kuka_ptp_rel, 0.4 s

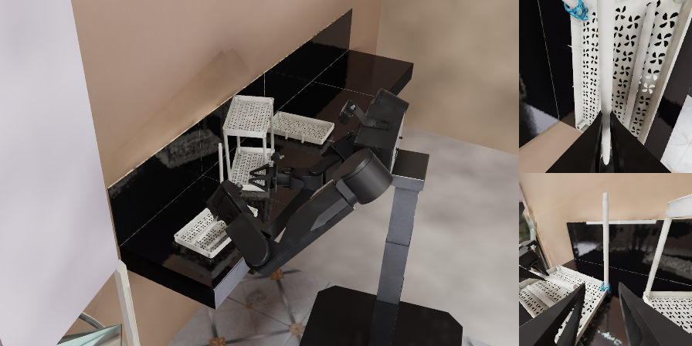R joints -23 33 68 -111 -35 -52 -2, 552 -99 161, 97 25 -2, 25 -97 -1, 47. L joints 46 -24 -47 83 19 -58 -63, 611 96 105, 38 -21 -90, -90 13 -41, 10. Torso joints 80. Base. Camera -42 1552 1380, 27 -78 -56, -95 -32 0

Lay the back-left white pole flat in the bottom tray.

R: PTP_REL {A1 0.00, A2 0.80, A3 -0.23, A4 -0.47, A5 0.00, A6 0.00, A7 0.00}
R: GRIP(47.9)
L: PTP_REL {A1 0.60, A2 1.70, A3 -2.16, A4 -1.48, A5 0.24, A6 -0.32, A7 -4.83}
L: GRIP(0.0)
